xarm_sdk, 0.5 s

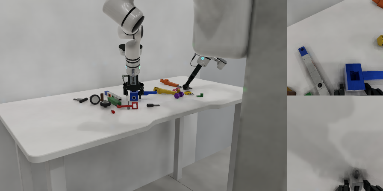R 394 -281 21, 43 26 -86, -52 85 0, 37. L 406 68 25, 37 -32 -87, -65 -76 0, 50. Camera -465 763 318, 73 -63 -26, -65 -76 0
right.set_servo_cartesian([394.1, -281.5, 20.8, 179.8, 30.2, -148.6])
right.set_gripper_position(506)
left.set_servo_cartesian([405.5, 67.5, 24.9, -179.8, -29.4, -41.0])
left.set_gripper_position(684)

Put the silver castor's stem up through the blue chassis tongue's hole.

right.set_servo_cartesian([393.7, -282.9, 20.9, 179.9, 30.2, -148.7])
right.set_gripper_position(0)
left.set_servo_cartesian([405.3, 65.5, 25.1, -180.3, -29.9, -41.0])
left.set_gripper_position(0)
